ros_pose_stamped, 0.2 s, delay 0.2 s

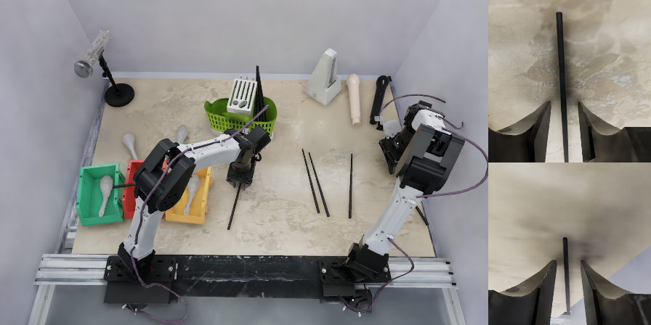R 342 -506 13, -1 0 -100, 33 -94 0, 28. L 276 24 14, 15 -4 -99, -24 -97 0, 28. Camera -152 11 975, 47 0 -88, 1 -100 0
right_pose: {position: {x: 0.3416, y: -0.5063, z: 0.0126}, orientation: {x: -0.986, y: -0.166, z: 0.003, w: 0.002}}
right_gripper: {position: 0.0282}
left_pose: {position: {x: 0.2759, y: 0.0240, z: 0.0144}, orientation: {x: 0.990, y: -0.118, z: 0.076, w: 0.009}}
left_gripper: {position: 0.0280}

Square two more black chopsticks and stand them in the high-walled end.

right_pose: {position: {x: 0.3395, y: -0.5052, z: 0.0084}, orientation: {x: -0.987, y: -0.158, z: 0.007, w: 0.007}}
right_gripper: {position: 0.0000}
left_pose: {position: {x: 0.2743, y: 0.0258, z: 0.0114}, orientation: {x: 0.990, y: -0.122, z: 0.071, w: 0.005}}
left_gripper: {position: 0.0000}
